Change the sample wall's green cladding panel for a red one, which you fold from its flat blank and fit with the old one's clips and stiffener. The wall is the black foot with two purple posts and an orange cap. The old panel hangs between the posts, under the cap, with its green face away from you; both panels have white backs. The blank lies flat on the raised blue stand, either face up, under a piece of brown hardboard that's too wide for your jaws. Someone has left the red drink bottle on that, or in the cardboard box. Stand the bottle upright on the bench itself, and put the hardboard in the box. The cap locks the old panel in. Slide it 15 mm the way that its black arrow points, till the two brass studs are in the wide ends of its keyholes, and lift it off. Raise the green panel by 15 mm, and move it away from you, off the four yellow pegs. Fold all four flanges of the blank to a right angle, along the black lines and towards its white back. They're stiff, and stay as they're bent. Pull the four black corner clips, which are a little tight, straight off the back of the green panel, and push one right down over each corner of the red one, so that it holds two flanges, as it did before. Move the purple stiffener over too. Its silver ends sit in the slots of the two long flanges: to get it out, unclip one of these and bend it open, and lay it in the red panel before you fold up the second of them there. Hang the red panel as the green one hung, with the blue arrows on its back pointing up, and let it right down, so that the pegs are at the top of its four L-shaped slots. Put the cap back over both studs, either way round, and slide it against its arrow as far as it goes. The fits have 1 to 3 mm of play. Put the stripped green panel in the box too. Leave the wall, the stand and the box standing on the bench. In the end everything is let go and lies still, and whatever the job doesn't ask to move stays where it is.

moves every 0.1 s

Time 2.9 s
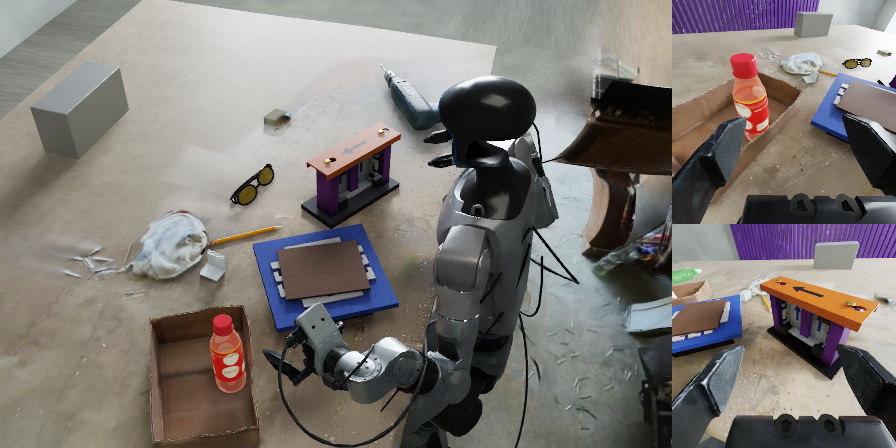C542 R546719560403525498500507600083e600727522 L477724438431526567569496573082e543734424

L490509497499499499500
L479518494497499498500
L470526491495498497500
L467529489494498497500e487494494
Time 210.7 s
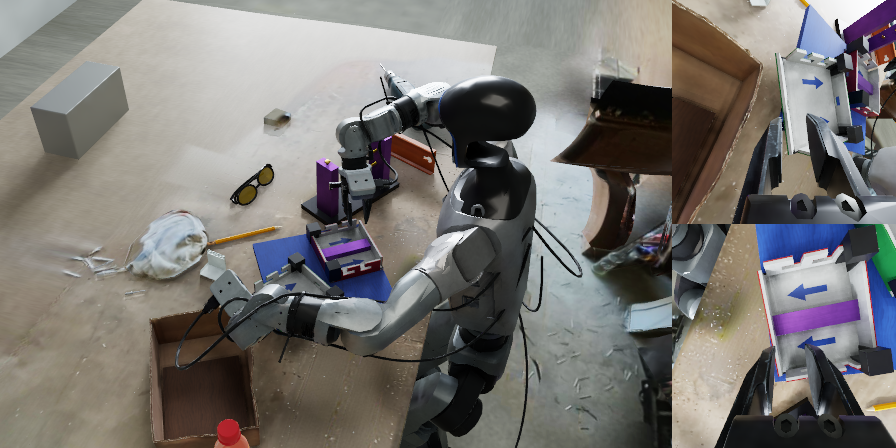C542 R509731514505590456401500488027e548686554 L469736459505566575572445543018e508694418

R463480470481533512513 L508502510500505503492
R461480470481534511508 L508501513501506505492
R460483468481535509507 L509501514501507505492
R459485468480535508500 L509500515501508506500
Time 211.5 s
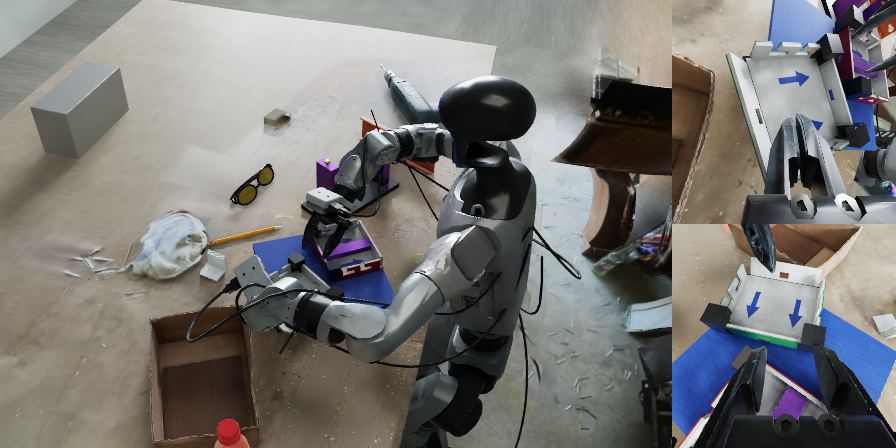C542 R486731493451563440422500563039e543704547 L476739468511567573584454530000e510696416

R468499498490522508500 L511501517501509507500
R475500497491517508500 L510501516501508506500
R482496501495511507500 L508501514501506504500
R489495502498506505500 L508501513501505504500
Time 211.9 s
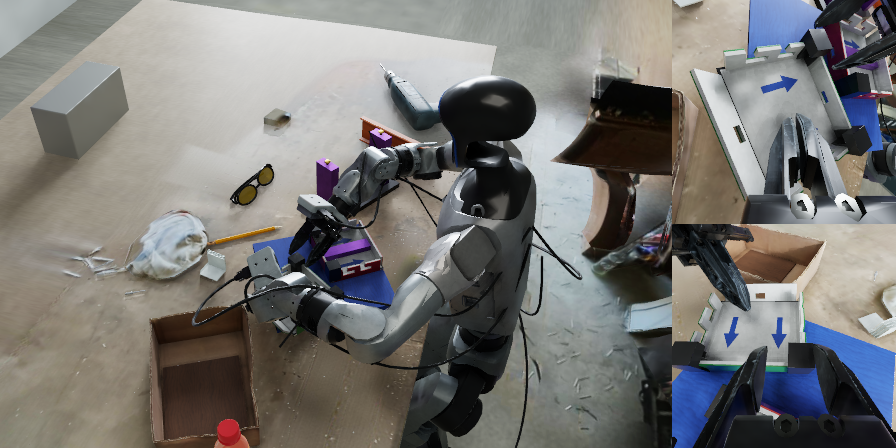C542 R480732491438554443434503575039e543711543 L479740472513568572588459523000e510697416

R493495504501503502500 L505507509501504503500
R494495503501502502500 L504511507501503502500
R494495503 L500514503
R494495502 L499516499498500501500
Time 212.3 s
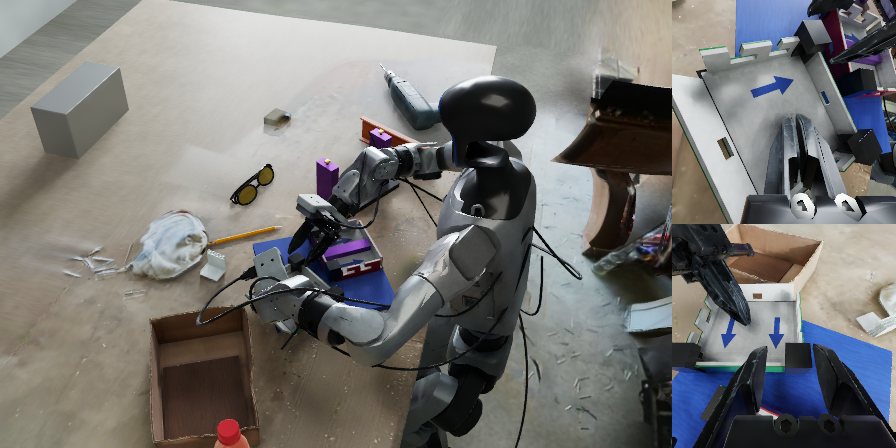C542 R479732492438554444434503575039e543712543 L481743475514567572590460519000e510699417

R495495502 L498515497497500501500
R495495502 L498515496496500501500
R495494502 L499511496496500501500
R495494502 L500511496496500500500
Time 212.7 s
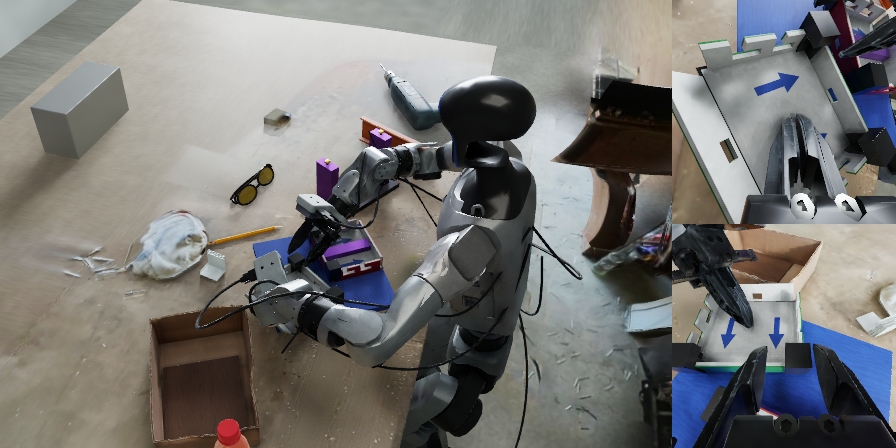C542 R479732492438554444435503576039e543712543 L480745475515568572590461518000e510700417

R495495502 L500510496496499500500
R495495502 L500511495496499500500
R495494502 L501510496496498499500
R495495502 L501510495496498499500
R495495502 L500511495496498499500
R495495502 L500510495497498499500
R495495502 L500510495496498499500
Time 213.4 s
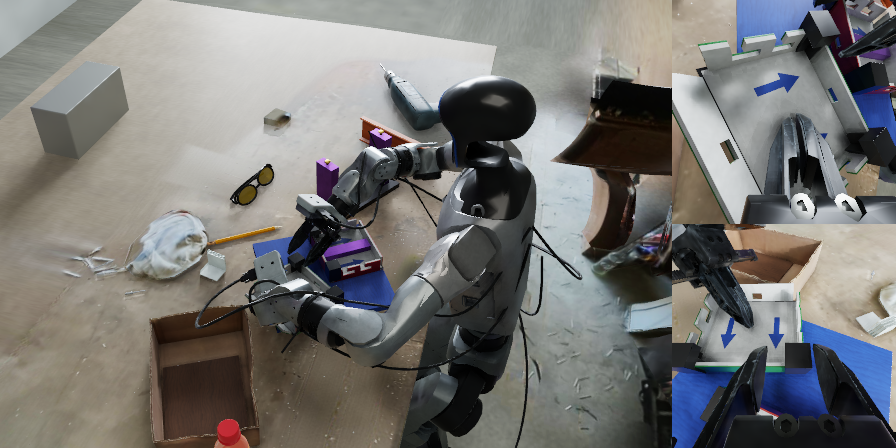C542 R479733492438555444435503576039e543711543 L480745475515568572591462518000e510700417

R495495502 L501510495496498499500
R495493501500501503500 L501510495496498499500
R496493500 L500510496497498499500
R497494499 L500510495496498499500
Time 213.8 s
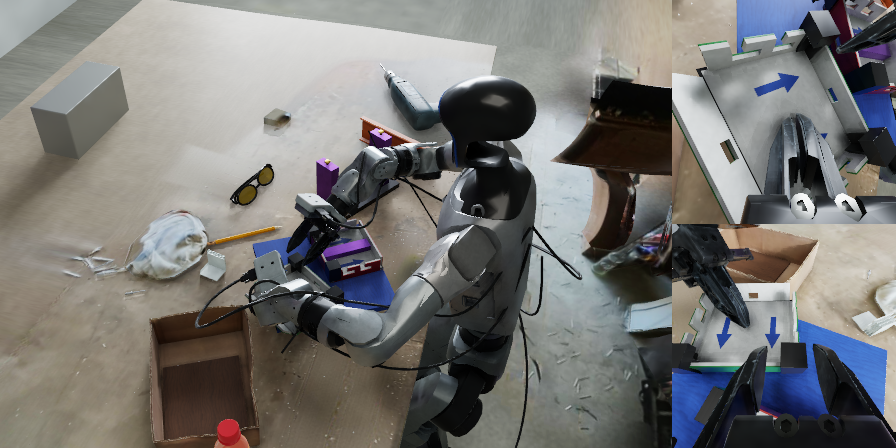C542 R479732492437555445435502576039e543711543 L480745475515568572591462518000e510700417

R498495499 L500510495496498499500
R498496499 L501510495496498499500
R498496499 L501510496497498499500
R498496499 L500510496497498499500
R499496499 L500510495496498499500
R499496499 L500510495496498499500
R499497499 L501510495496498499500
R499497499 L501510495496498499500
R499497499 L501510495496498499500
R499497499 L500510495496498499500
R499497499 L500510495497498499500
R499498499 L500510495497498499500
R500498499 L501510496496498499500
L501510495496498499500
